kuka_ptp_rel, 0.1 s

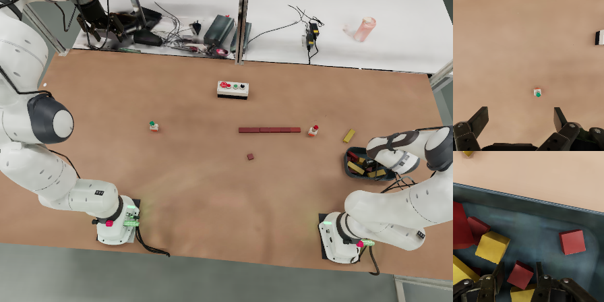R joints -31 8 0 -160 2 167 -42, 320 -718 18, 0 0 -100, 18 -98 0, 47. L joints -1 6 -1 -80 -3 86 1, 584 515 483, 0 -8 -100, -3 -100 8, 88. Camera -141 14 1178, 39 1 -92, 8 -100 2

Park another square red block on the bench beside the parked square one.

R: PTP_REL {A1 -0.04, A2 0.03, A3 0.05, A4 -0.01, A5 0.11, A6 0.28, A7 -0.16}
R: GRIP(43.2)
